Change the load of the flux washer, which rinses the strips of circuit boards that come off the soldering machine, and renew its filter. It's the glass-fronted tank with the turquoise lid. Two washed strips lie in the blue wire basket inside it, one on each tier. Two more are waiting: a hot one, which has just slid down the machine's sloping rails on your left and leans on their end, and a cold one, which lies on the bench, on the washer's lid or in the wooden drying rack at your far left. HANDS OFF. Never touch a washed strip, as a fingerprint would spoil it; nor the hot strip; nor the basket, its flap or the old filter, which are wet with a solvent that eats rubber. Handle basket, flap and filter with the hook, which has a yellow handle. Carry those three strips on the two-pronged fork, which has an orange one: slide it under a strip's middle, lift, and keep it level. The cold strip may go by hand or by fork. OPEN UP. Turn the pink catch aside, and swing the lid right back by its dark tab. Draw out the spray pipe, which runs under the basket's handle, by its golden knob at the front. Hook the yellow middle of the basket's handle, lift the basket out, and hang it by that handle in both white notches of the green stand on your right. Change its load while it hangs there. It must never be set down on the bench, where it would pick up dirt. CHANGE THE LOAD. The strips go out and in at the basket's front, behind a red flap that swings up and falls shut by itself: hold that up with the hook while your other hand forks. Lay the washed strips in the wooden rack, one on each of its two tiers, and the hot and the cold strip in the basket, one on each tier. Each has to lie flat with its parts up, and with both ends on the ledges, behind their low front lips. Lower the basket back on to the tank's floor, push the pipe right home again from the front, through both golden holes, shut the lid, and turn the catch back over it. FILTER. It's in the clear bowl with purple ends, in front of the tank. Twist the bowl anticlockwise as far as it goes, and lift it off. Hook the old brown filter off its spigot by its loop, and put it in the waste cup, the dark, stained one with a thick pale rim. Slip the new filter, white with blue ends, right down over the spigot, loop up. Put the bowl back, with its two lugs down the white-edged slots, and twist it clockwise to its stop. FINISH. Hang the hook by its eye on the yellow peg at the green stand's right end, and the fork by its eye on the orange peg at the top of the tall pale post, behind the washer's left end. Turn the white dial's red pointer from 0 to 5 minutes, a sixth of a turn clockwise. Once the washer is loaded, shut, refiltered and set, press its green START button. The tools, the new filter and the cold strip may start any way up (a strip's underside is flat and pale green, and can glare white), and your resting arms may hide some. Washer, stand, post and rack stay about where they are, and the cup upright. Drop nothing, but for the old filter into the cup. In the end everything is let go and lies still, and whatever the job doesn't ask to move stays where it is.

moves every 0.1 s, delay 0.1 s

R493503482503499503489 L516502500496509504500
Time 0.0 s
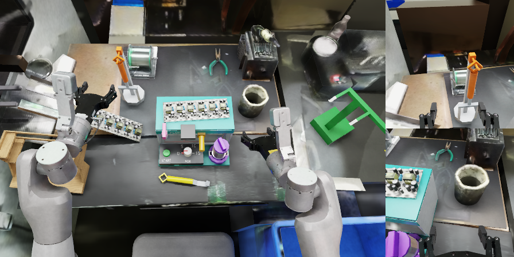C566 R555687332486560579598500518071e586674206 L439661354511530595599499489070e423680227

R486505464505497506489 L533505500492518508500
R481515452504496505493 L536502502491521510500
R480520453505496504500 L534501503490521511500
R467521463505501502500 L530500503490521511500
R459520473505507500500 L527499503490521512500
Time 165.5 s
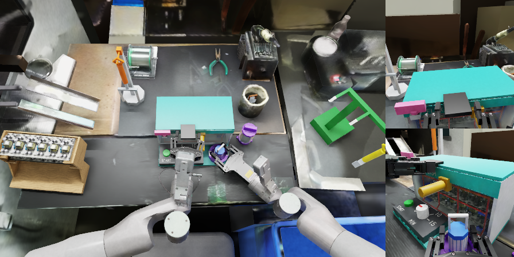C566 R528706324428509569569500572042e614652228 L502682327509514599600500491057e421676239

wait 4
R514498487 L500497500492499501500
R527497474 L500493500484498502500
R543494481496500496500 L502483501483498500500e524511493
R550489495492500493500 L502481502484498500500e533514489
R555485510490499488500 L497484501482500498500
R555486516487498484500 L493478503484502498500
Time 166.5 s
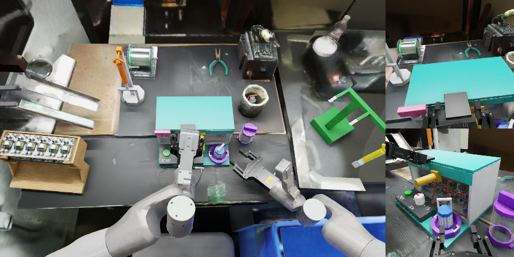C566 R545704318429519567569503572042e622640224 L502680327507542591600501492057e428679237

R548480530489499485522 L476470502490508497500e504504491
R539475540493500488522 L464466498494513495500e480501487
R521480529498500494515 L455493487492511501460
R508488514 L457513482492509507460
R500498502 L465528487488509508460
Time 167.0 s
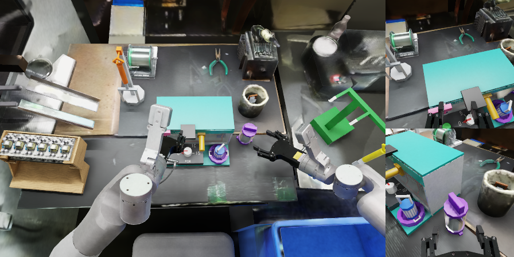C566 R562698330434542562568501573063e627627226 L489672323522558578597498474036e425679234

L467529498486508507473e460480509
L479516509491504504486e466478518
L487501518499500503500
L500498515
L499499514e488485515
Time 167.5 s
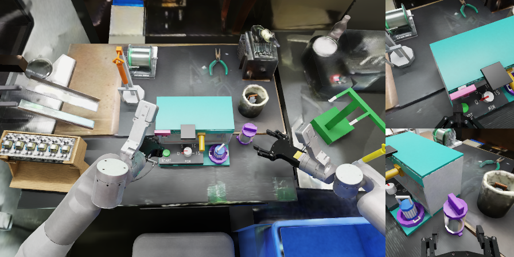C566 R562697331434542562568500573063e627627226 L478682323524571566594500465000e411672236

L502498514e485482518
L501497515
L505498513
L508498512e496487516
L507498507e494488513
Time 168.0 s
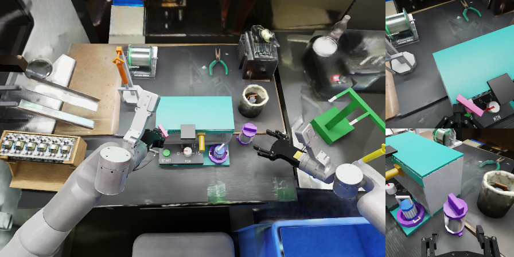C566 R562697331434542562568500573063e627627226 L479682330524571566594500466000e408668242

L502498503
hold
hold
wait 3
R492505507 L497497498
R484510515 L494496497
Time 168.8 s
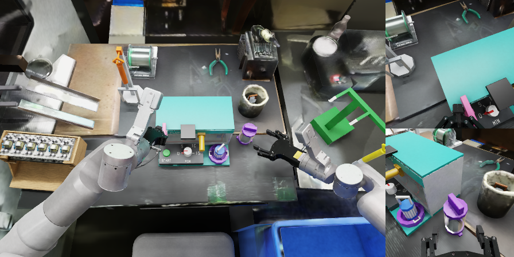C566 R561698331434543562568500573063e626629227 L480681331525571566594500465000e406664245

R479511518501501500500 L491488490e481485501
R479511518 L490482482e476479502
R483509514 L488493479505496501540
R488506511 L488512477508492500540
R493504507 L494524473504494499532
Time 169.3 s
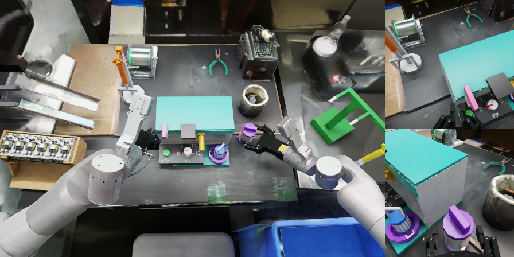C566 R553703339434542563569499573063e622637232 L475678323520566572596502472027e400661241

R497503503 L505526475503494499512e499512479
L513527478505491499500e512519482
L515524479502494499500
R500501500499500500473 L521523484500497498500
R500501500499500500473 L524522493503496498500
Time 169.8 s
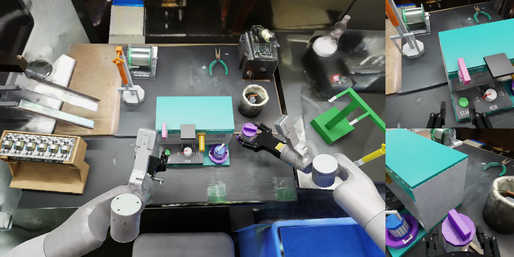C566 R552703340434542563569499573059e621638233 L479687315513561579598502482039e403668232

R500500500500500501481 L526524492501497498500e528523487
R500500499500500500490 L527522495502495499500e538526485
R499500499500500500490 L528519499504492498500
R499500499500500500490 L527518498503493498500
L521514499502494500500e535516485
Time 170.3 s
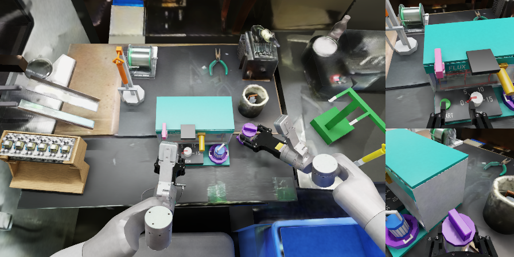C566 R552704340434542563569500573046e621638233 L491696315506554584600500493039e417678228

L516511499501495500500e533515481
L515513497500496499500
L510510499
L508507499500498500500e520507484
L507504500e522507480
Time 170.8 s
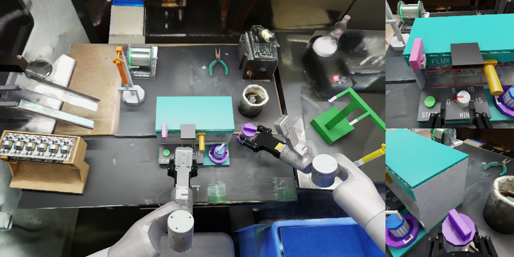C566 R552704339434542563569500572046e621638233 L498700316500551586600500499039e430683224

L507508497499497499500
L505507499
L506506499500498500500
L504504500e515503486
L502502500e512503486
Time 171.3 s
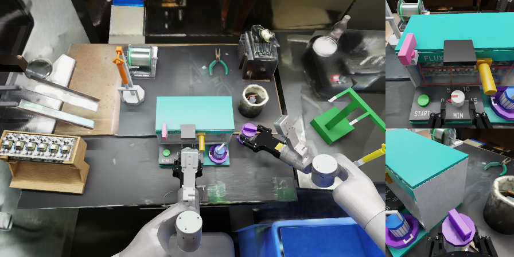C566 R552704339434542563569500572046e621638233 L502702316498550587600500502039e436685220

L499504497
L499502499
hold
hold
hold
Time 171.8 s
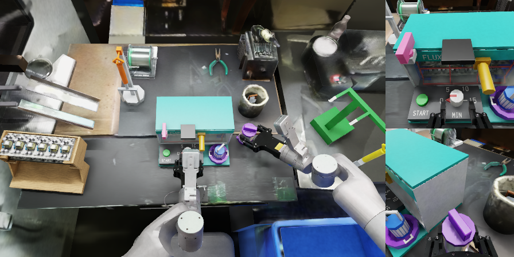C566 R552704339434542563569500572046e622637233 L502703316498550586600500503039e439685217

R500486497 L500505510
R500472494500498500490 L500511520
R497467486501494500490 L499509521
R496470478501491500490 L499505515
R495476476501491500490 L500504510e506500501
R491476480501492500490 L500502506501499500479e506501498
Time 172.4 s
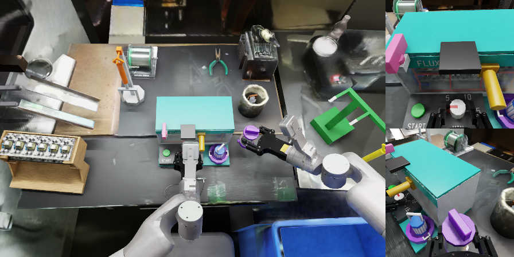C566 R550692331428542555561500579046e625629229 L502706324498550587600500503039e440685220

R484475480500492500490 L500502501500499500479
R482475483500492500490 L500501499500500500485
R479475488501495500490 L500500499500500500492
R475474492501497500490 L500501499500500500492
R473475492501497501490 L500501499500500500492
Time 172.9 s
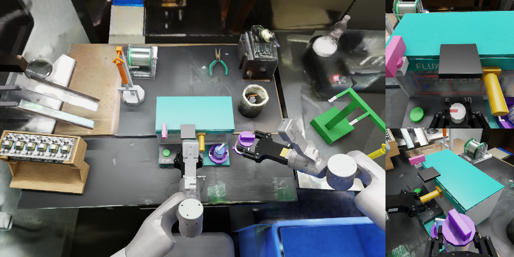C566 R541681322423543547552500585046e627625227 L502707324497550587600500503026e440685220

R471486501 L500500499500506500490
R467498508 L501500499500512500490
R466501509 L500500499500512500490
R479505504 L501500499500513500490
R492509502500497501490e494515503 L501500499500516501490
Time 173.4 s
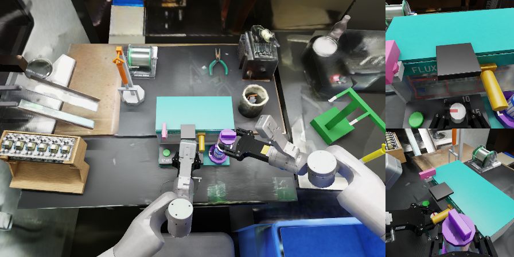C566 R529680323422542546551500586046e625629231 L502707324509550586599500489026e433684221

R500515501e495513501 L501500499500519501490
R500515501500498501490 L501500499500519500490
R499517500 L501500499500517500490
R499516501 L500500499500514500490
R499515499 L500500499500512501490
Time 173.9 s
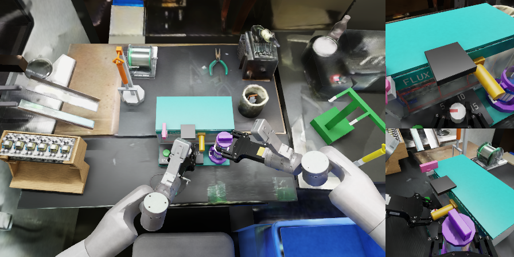C566 R528687324421542544548499588046e623634232 L503707324534549580592500460026e417679225

R499508499 L500500499500507501490
R499506500 L500500499500505500490
R499506501 L500500499500506500490
R499507500 L500500499500506500490
R499507499 L500500499499506500490
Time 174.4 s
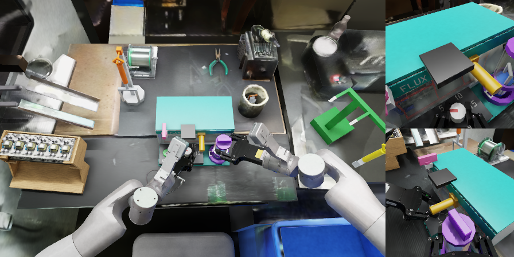C566 R528692324421542544548500588046e622637233 L503707324545549574585500448026e410675228

R499507500 L500500499499506500490
R499507500 L500500499500506501490
R499504500 L500500499500504501490
L501500499500509500490
L501500499500515500490
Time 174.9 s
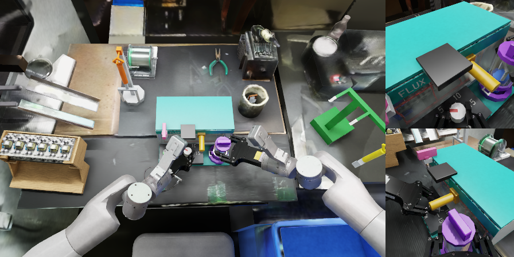C566 R528695323421542544548500588046e621638233 L503707324551550570580500441026e406672230

L501500499500518500490
L501500499500519500490
L501500499500519500490
L501500499500518501490
L501500499500510501490
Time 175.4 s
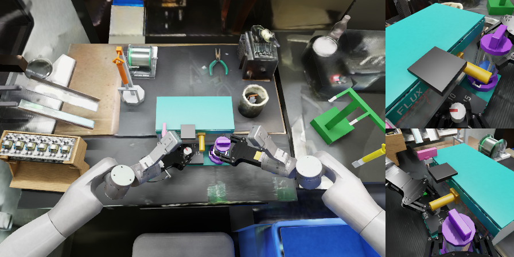C566 R528695323420542543548500588046e621638233 L503707323572550548555500417026e399664237

L500500500500503500490
L501500499500501500514
L501500499500501500510
L500500500500500500508
hold
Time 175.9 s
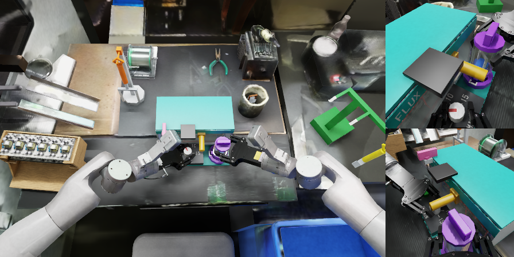C566 R528695323420542543548500588046e621638233 L504707323573550546553500415035e398662238

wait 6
R500502501500502499507 L486491494500498501500
R501505501500503499500 L472483488500496501500
R500506499 L472489491497489506500
R499507498 L479499496492482511500
R500507500 L488500498490482511464
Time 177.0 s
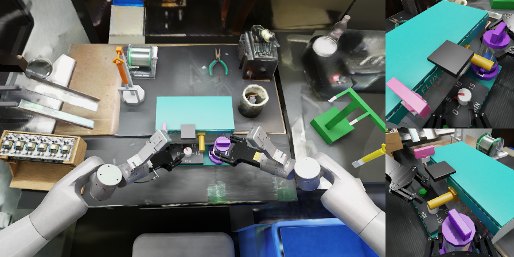C566 R528696324422542545550499587046e621638233 L493703321563556553564501423035e394660234

R500508500 L490499500489482510464
R500507500 L487504506487483510476
R500508499 L486508509485486510500
R501508499 L491505508491492505500
R501508499 L501499504498498500500e500495510
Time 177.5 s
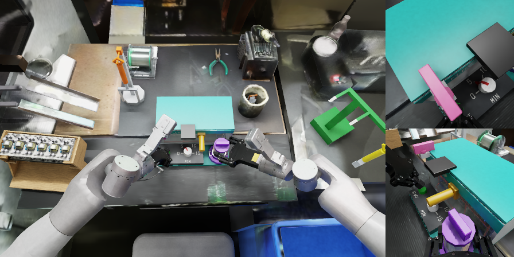C566 R528699324422542545550499587046e620640233 L485706323534578552583501444000e406669237

R501505500 Le492491507
R501503500 L497501501
R501502500
R501502500
R501502499
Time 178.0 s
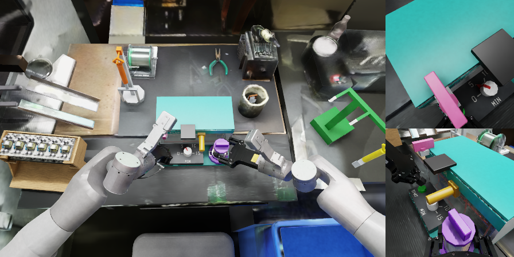C566 R528700324421542546550499587046e620640233 L485705324533578552584501445000e406668239

R501502499
R501502500
R501502500
R501502500
R501502500
R501501499500500500490
R501500499
R501500500500508500490
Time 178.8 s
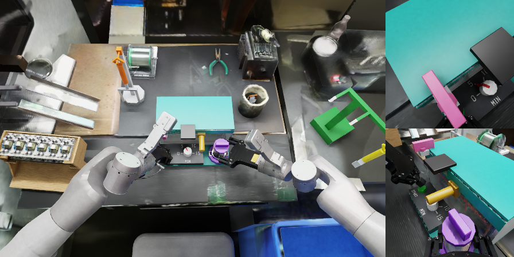C566 R528700324421542546550499587046e620640233 L485706323534579552584500445000e406668239

R502500501500516500490
R502501500500519500490
R502501500500519500490
R502501500499519500490
R502501500499519500490
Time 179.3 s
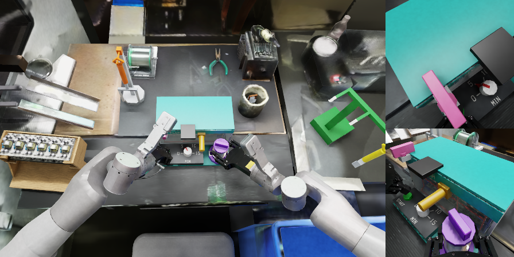C566 R528700324439542568574499567046e620643228 L485706323534579552584500445000e406668239

R502500500500519500490
R502500500500520500490
R502501500499520500490
R502501500499519500490
R502500501500519500490
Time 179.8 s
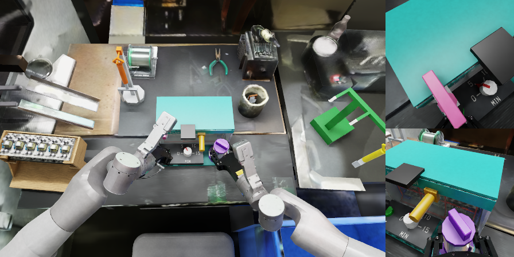C566 R529700324463542583591499541046e615651226 L485706323534579552584500445000e406668239

R502500501500520500490e474532494
R502501501500520500490e469533494
R503501501500520501490
R503501501500520501490
R503501501500520500490
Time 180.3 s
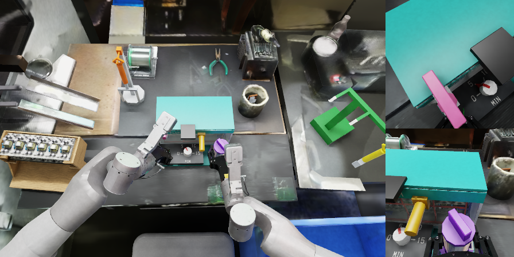C566 R529700324493542591600499508046e602665224 L485706323534579552584500445000e406668239

R503501501500517500505
R502501501499513500500e466520490
R503501501499511500500e466518485
R503501500500512501500
R503501500500512501500
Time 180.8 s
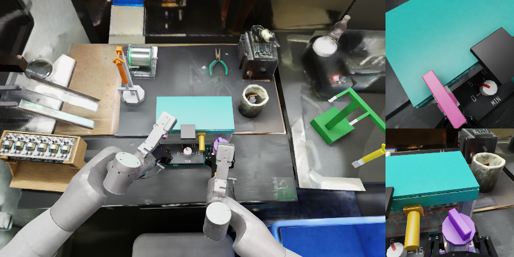C566 R529700324515542590599498484047e585675221 L485706323534579552584500445000e406668239

R503501500500512501500e466512489
R503500501500507501500e476508488
R503501500499503501500
R503501500500501500514
R503500500500501500509
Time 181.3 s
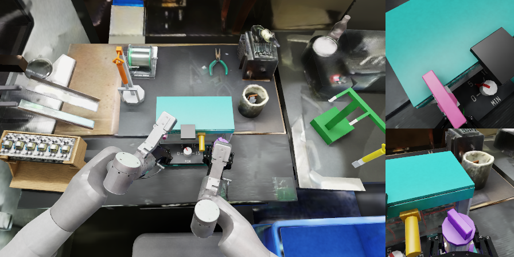C566 R530700324525542587596499473049e575679218 L485706323534579552584500445000e406668239

R502500500500501501506
R501499501
hold
hold
hold
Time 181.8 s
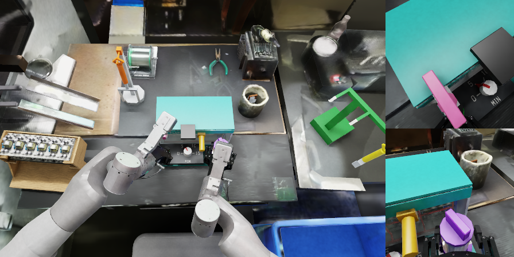C566 R530700324525542587596499472057e575679218 L485706323534579552584500445000e405667239

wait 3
L501503500
L501506500
L501506500
L500506500e490487509
L500505500e488485511
L497505502
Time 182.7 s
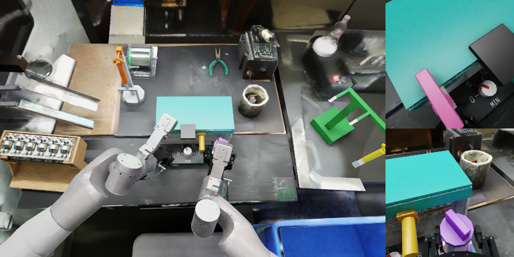C566 R530700324525542587596499472057e575679218 L486708323534578552584499445000e404666240

L499505501
L500506499
L500506499e494491506
L500504499e494491506
L498503499
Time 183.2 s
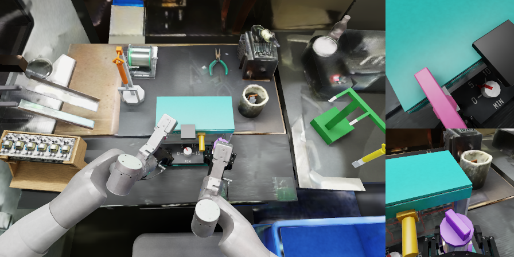C566 R530700324525542587596499472057e575679218 L486710324534578552584500445000e402663242

L498503499
L498503499
L499503498
L499503498
L499503499
L499503499
L499504499
L499505499
L499505498
L499504498
L499504498e498497502
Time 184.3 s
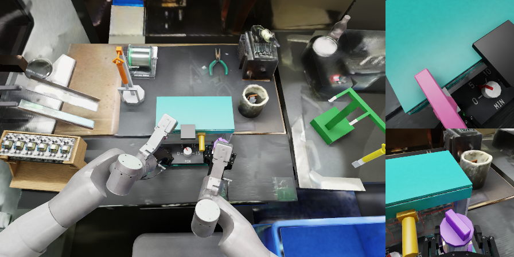C566 R530700324525542587596499472057e575679218 L486710324534578553584500445000e401661243

L499504498
L498504498
L499504498
L499504498
L499504498
R498495490500495500500 L498497498
R497490480500490500500 L498489497
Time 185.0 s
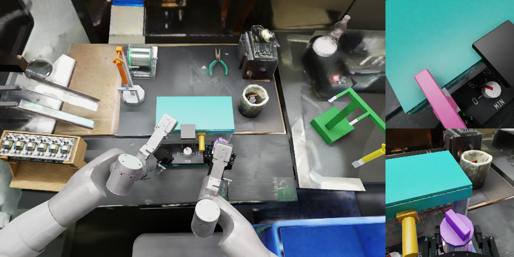C566 R530700324524542587596500473057e576679216 L486710324534578552584500445000e400660244

R497490473499488499500e519493468 L497479495
R497491472499488499500e516492464 L497473494e491488504
R500498481499494500500 L494470492e486483503
R502502492 L492471491
R501502498 L493475491
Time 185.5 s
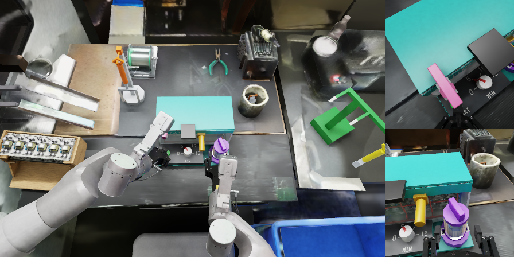C566 R529695315510542590599500489057e583676206 L483699319533579551584500445000e396656244

Re490502489 L497484495
Re488502487 L498487497501500499540e491485504
R501503498 L498488495500500500540e490482505
L496486497501500501532
L498488497501501500512
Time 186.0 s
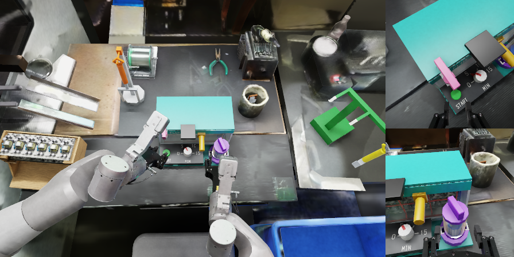C566 R529695314510542590599499489057e581676203 L481693316533580551584500446038e392650245

Re490502491 L499490497
Re489502490 L499491497
R500502498 L499491498e493487502
L499491498e492485503
L499492499
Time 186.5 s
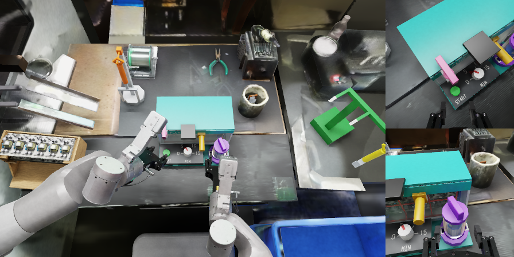C566 R529696314510542590599499489057e580676201 L480690315533579551584500445039e390647245

L500495499
L501497500
L502497500
L502497500
L502497500
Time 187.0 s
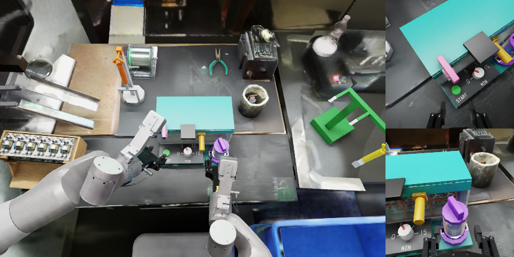C566 R529695314510542590599499489057e579676201 L479689315533579551584501445039e389645245

L502498500
hold
hold
hold
hold
